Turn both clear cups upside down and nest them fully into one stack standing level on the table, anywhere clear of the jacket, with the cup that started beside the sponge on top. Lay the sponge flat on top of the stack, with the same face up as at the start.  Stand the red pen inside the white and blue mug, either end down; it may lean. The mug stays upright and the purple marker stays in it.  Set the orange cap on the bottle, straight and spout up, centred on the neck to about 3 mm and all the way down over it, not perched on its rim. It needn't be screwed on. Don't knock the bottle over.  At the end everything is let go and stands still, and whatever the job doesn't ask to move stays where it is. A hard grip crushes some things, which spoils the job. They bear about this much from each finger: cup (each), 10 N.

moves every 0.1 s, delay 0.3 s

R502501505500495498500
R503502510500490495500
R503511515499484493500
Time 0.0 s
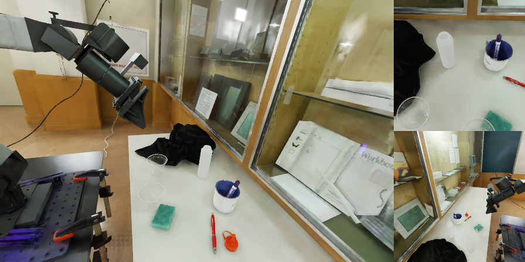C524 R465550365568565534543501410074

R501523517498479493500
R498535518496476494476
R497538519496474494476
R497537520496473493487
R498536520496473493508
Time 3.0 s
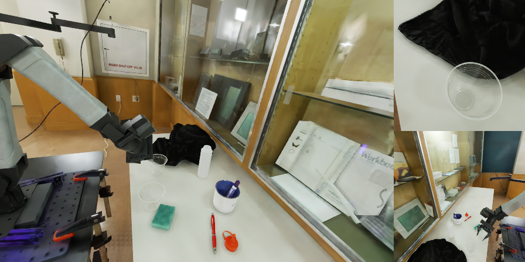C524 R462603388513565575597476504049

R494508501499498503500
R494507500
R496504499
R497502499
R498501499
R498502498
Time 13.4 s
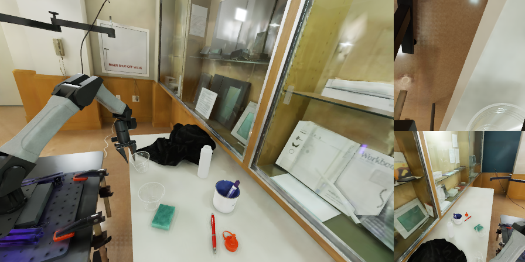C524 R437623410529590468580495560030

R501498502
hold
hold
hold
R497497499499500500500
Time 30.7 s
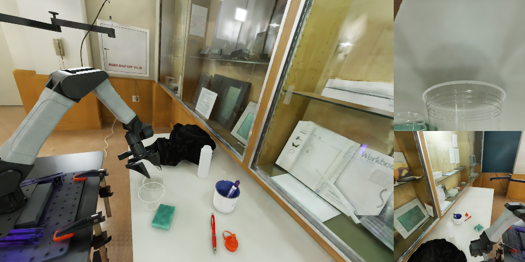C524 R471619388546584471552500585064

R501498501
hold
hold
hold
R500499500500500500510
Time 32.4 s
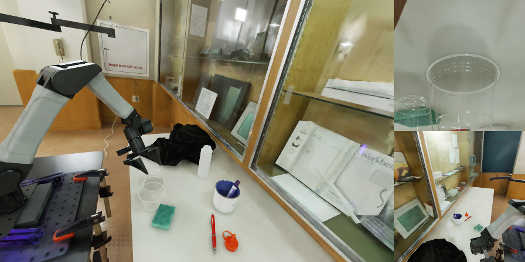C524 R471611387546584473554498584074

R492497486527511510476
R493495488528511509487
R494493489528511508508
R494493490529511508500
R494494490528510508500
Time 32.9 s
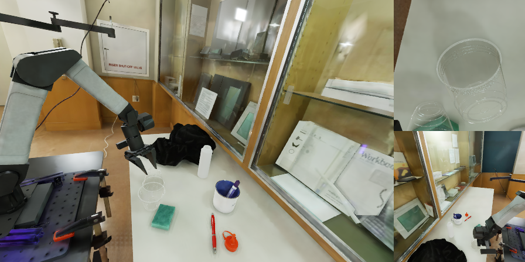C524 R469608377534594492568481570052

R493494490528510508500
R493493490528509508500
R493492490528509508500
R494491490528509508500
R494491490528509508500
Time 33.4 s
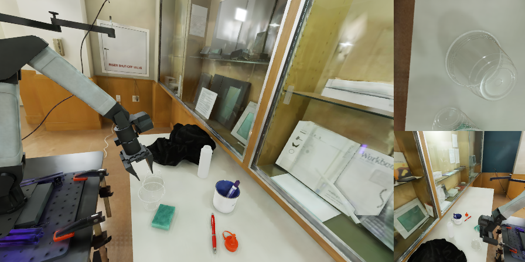C524 R466607369527595512580471552049

R493491490528508507500
R492491490527508507500
R491490490527508507500
R492489490527508507500
R493489490528508506500
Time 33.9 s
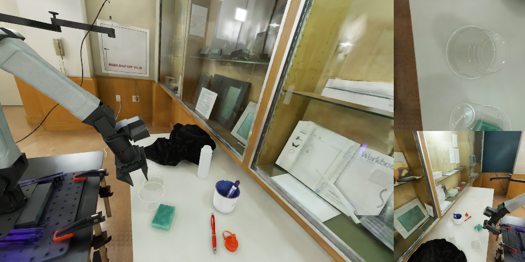C524 R464606360522591536590467528049

R492489489527508506500
R491489489526507506500
R493489496520504504500
R493490498517502503500
R493492498515502502500
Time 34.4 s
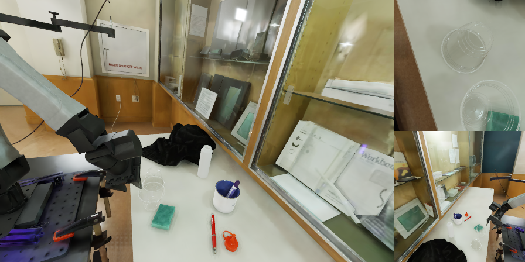C524 R461605351523579557596471503049

R492493496514502503500
R493495494512503503500
R493495499509501502500
R494497500507500502500
R495499498505501502500
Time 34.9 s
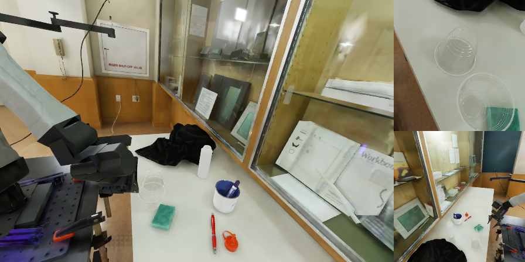C524 R461603346527569568596474488049

R496500495504502502500
R496501494503502502500
R496501497503501502500
R495501499503500502500
R495501501503499502500
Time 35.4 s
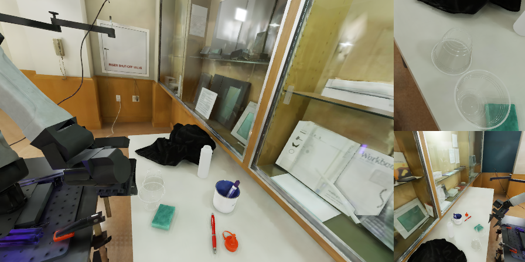C524 R461603344529567569596475484049

R495501502503499502500
R495501502503499502500
R495500502503499502500
R496500501503499502500
R497500501
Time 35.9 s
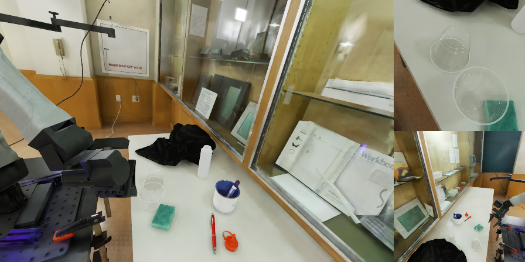C524 R461603343529567569596475484049

hold
R501498501
R502498500
R502498500
R502499499
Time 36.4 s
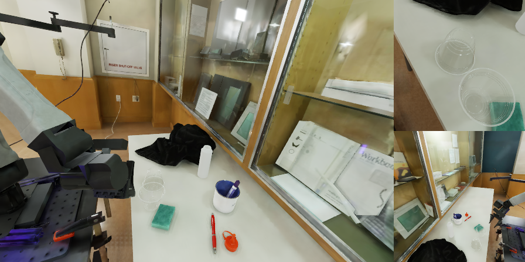C524 R459603344527565571596478484049

R503499499
R502499500
R502499499
R502499499
R502499500
R502499500
R502499499
R502499499
R502499500
R502499500
R502499500
R502499499
R506500504500502499500
R511501508500503498500
R514505518500504498500
R513509527500504498500
R508515534500504500500
R504520535500504502500
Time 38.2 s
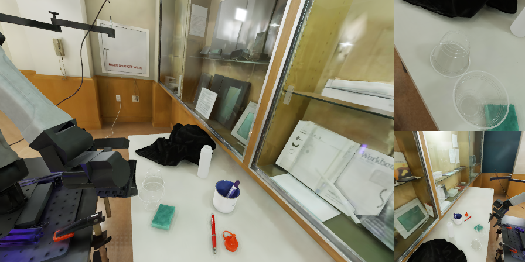C524 R463602346530564571595475483049

R503517523500505502500
R503516518500504502500
R501516516499503501500
R499516513
R495520510499500502500
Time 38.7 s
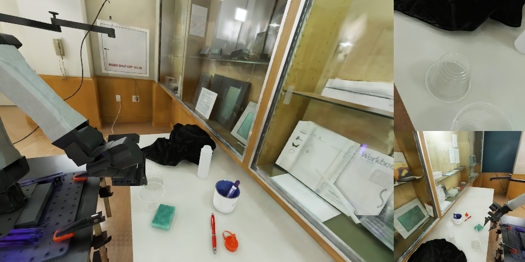C524 R465605359529563572595474484049

R495522503
R495521500498501502500
R494520499498501503500
R494517498498501503500
R495517498499501503500
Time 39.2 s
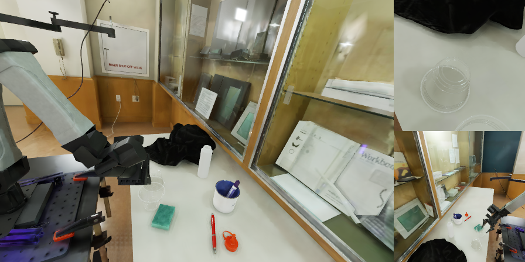C524 R467610363530563572595474484049

R494517497499501503500
R493517496498501503500
R491516496498501504500
R490513497498501504500
R490512497498501504500
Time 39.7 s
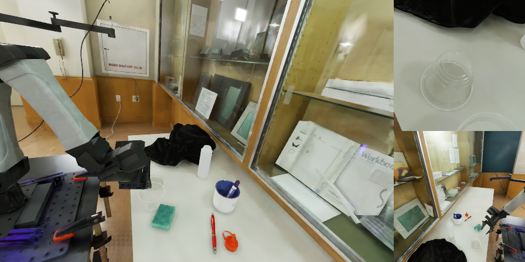C524 R467614363529563572595474484049

R491510497499501503500
R491510496499501503500
R491510497499501503500
R490510498498500504500
R491509498499500503500
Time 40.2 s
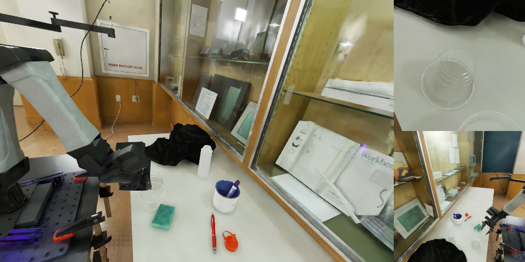C524 R467615363529563572595475484049

R495505498
R496503498
hold
hold
hold
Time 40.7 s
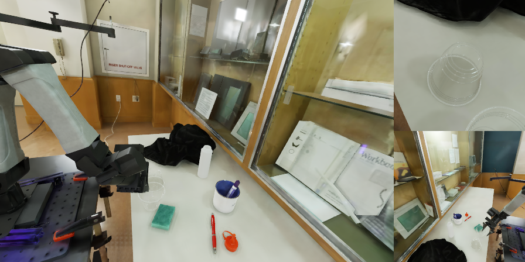C524 R465617363527565571596477484049

R501500500499500500460
R501500500499500500460
R501500500500500500470
R501499500500500500491
hold
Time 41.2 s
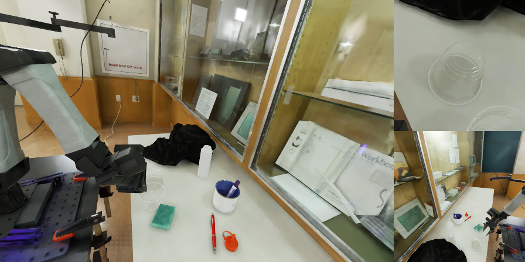C524 R465617362527565571596477484025

hold
hold
R501499500500500500508
hold
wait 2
R497499498498501503500
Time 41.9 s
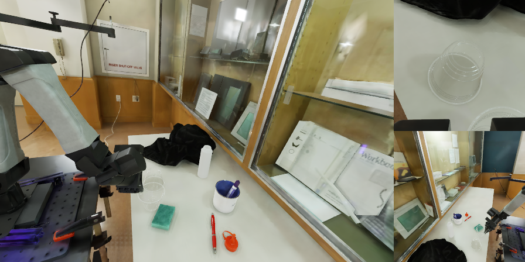C524 R465617362527565571596477484005

R493499496496501505500
R491494491490504507500
R489488487484506509500
R492479484479508508500
R498473483476509506500
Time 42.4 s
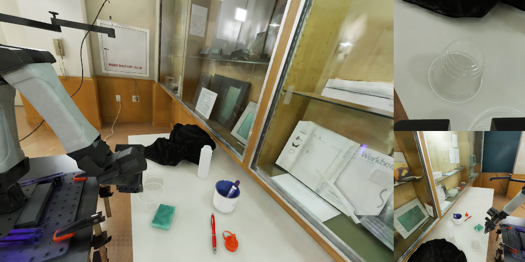C524 R465617362526567569596480483005

R503476482475509505500
R504482481474509506500
R504492478474509507500
R505499476474509508500
R504507473473510510500
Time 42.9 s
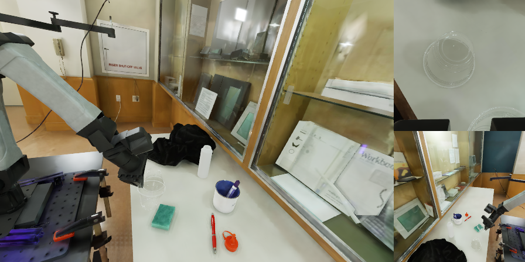C524 R466608359526583549596480482005

R504509472473509511500
R506507472473509511500
R509504472474508510500
R511503469474509511500
R511503467474509511500
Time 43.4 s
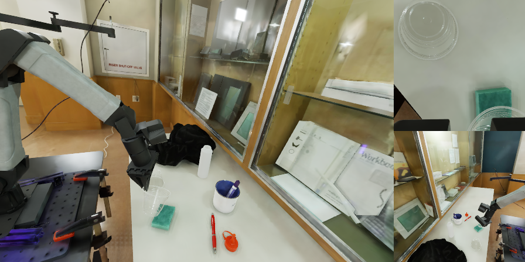C524 R472607352520597517596484480005

R512504466475509512500
R513505466476508512500
R514509467477508511500
R515512466478508511500
R514516467480507511500
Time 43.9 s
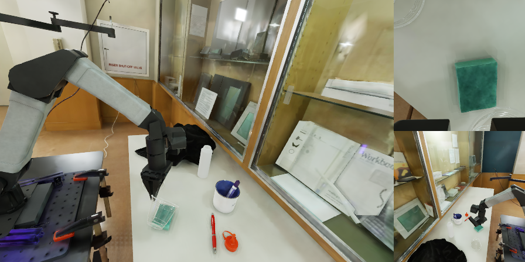C524 R480609344510599489596488476005

R513517469482507510500
R507512476487505508500
R505510480489504506500
R504508485491503504500
R507509488493503503500
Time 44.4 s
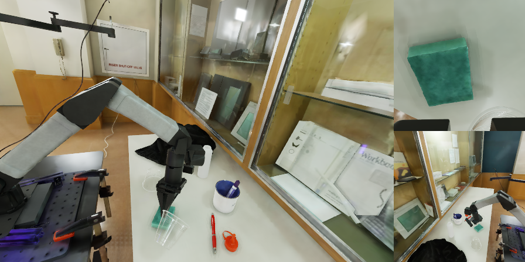C524 R490616335497594467595493471005

R506510490494503502500
R504510491495503502500
R502510493496503501500
R502510495497502501500
R502510497
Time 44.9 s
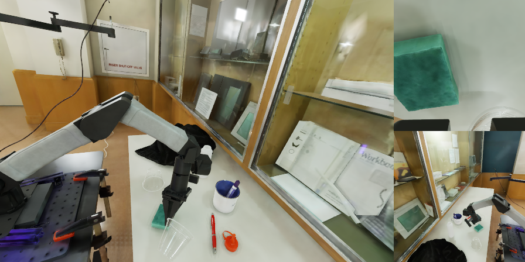C524 R493619331492591459595495469005

R502509499
R502509501499501500500
R500507500499501499525
R499506500499501500525
R499505499499501500516
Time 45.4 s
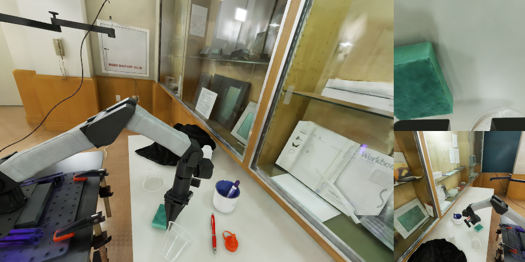C524 R495622331491590457595495468005

R499505499
R499505499
R499505499
R499505499
R500504500
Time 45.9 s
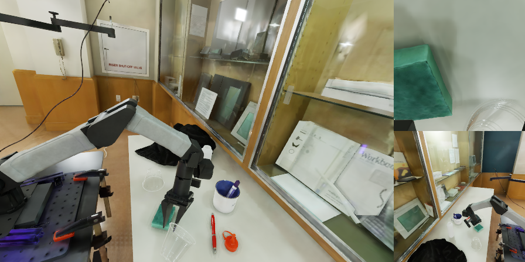C524 R495622331491590457595495468031

R500502500
hold
hold
hold
hold
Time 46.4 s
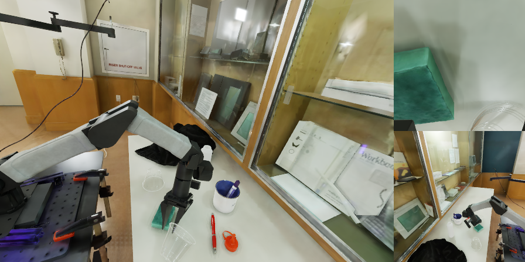C524 R494623330489589456594495467031

R498497502500500501500
R495494503499501504500
R498489509500501504500
R501485515500501504500
R504482517506503502500
R504481517510505500500
R500479511517508499500
R498478506521510498500
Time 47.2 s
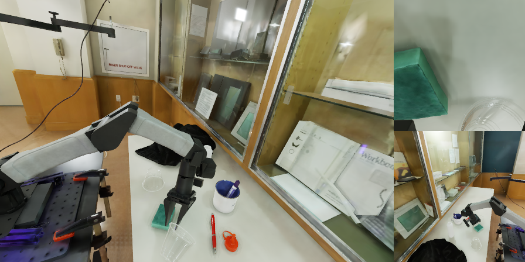C524 R498619333491590457594493466031

R499474500524511496500
R504464497526512492500
R513461498527509487500
R518464500528505484500
R518474500527500483500
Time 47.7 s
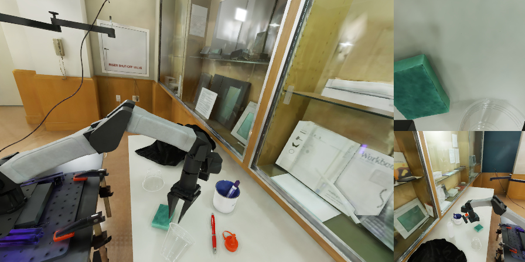C524 R498616334488596474590499456031

R516481499526497483500
R514485497526495483540
R515484496526495482540
R517482495526494481531
R518479495525494479509
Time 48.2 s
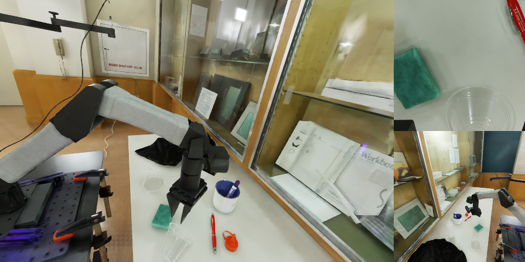C524 R500608329501600502585500447036

R518479495525494478500
R516480496525494478500
R513483497524494478500
R510487497524494477500
R505491498524494478500
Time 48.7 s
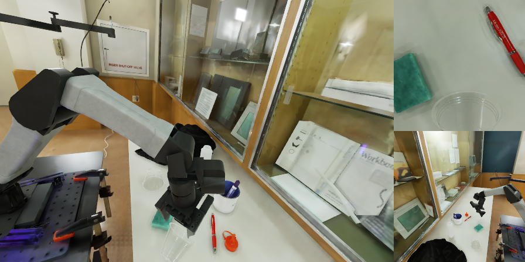C524 R502609323517594530585502447074

R503492498524494478500
R503491498523494478500
R502490497523494477500
R501489497523494477500
R499490497523495477500
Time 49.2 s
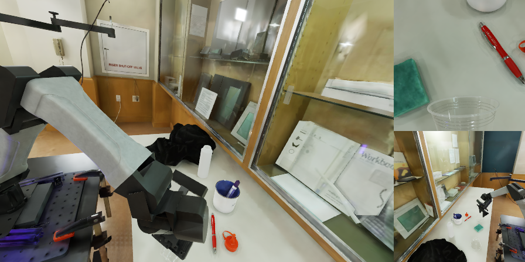C524 R499614317532576556585503447074

R497495497523495478500
R494500498523495481500
R495502502518495485500
R494503503515496488500
R494500503513497490500
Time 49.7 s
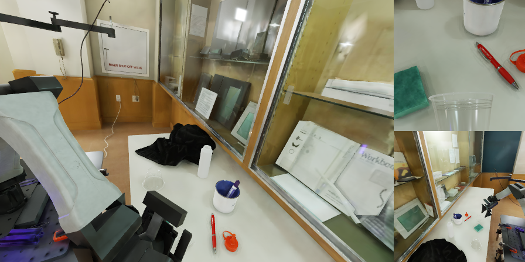C524 R497615313545554572585500447074

R495499501512498491500
R494500501511499492500
R495498500509499494500
R497497500507500496500
R497498500506500498500
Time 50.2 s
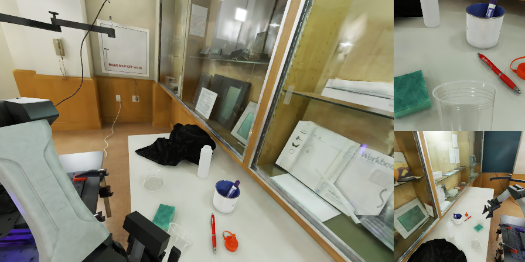C524 R495618312548537579586499449074

R498499498505500498500
R498500497504501499500
R499498497504501498500
R500495499503500498500
R501495501503500498500
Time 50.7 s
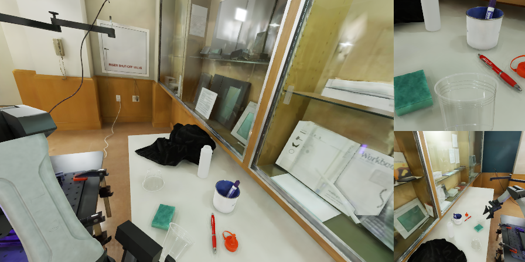C524 R493620310549532581585500448074

R501495501503500498500
R501495501503500498500
R501495501503500498500
R500496501502500498500
R500497500
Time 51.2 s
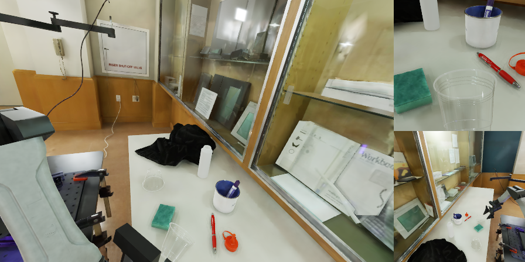C524 R493620310550532581585500447074

hold
hold
hold
hold
hold
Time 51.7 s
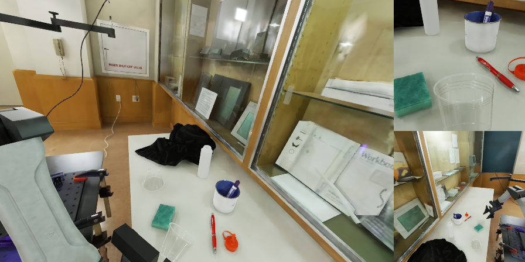C524 R493619310551529581585499447074

R502503503501499500500
R505505506501498499500
R509509510502497498500
R511513513502497497500
R510510512501497497500
R512508512500497497500
R513505510500498498500
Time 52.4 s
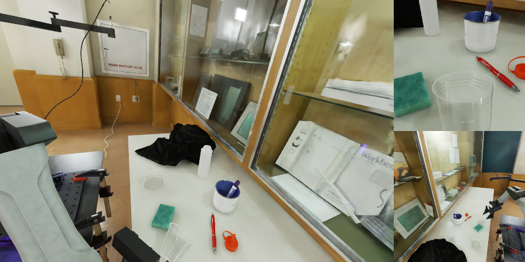C524 R494621310550528582585500448074

R514504508
R512504508
R510503509
R509503510
R506503509
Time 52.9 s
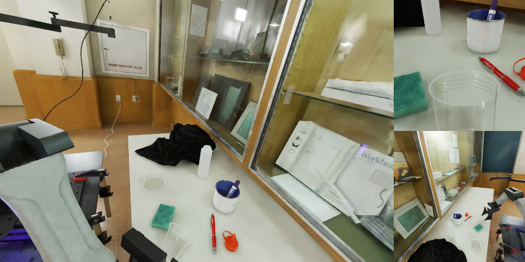C524 R497625314549526583587499450074

R501505511
R498506511501499502500
R497505510
R498503508
R498503507
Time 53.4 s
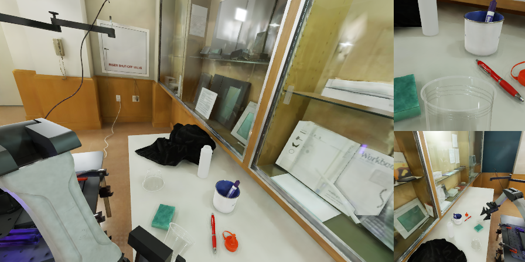C524 R500625315549526583587498450074

R498503506
R498503506
R498503506
R498503506
R499502504
hold
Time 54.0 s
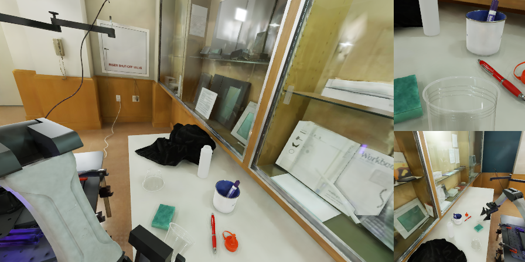C524 R499626317548526584587499450074

hold
hold
hold
R500501499500500500489
R500501499500500500489
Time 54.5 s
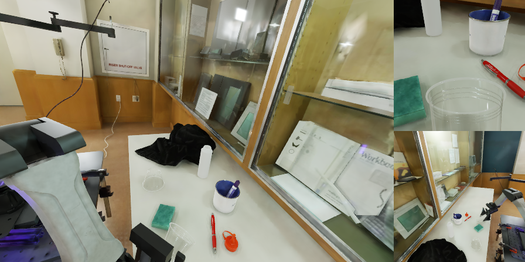C524 R499626318548526584587500451074

hold
hold
hold
hold
hold
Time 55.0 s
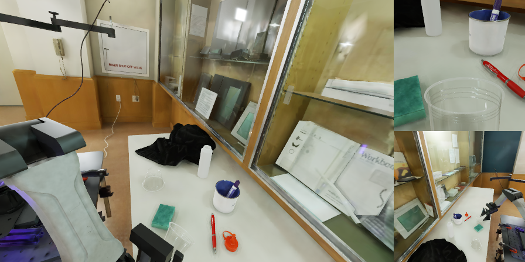C524 R499626318548526584587500451064

hold
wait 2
R498498499498500502500
R497497499497501504500
R493490500492500508500
R490483501486499511500
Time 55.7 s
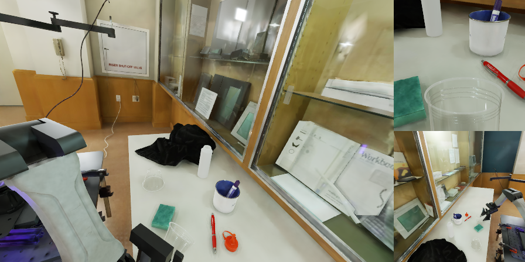C524 R499626318547525584587500451064

R488474503480497514500
R489465506475494514500
R492459507474493511500
R494458505473492509500
R492462506474491508500
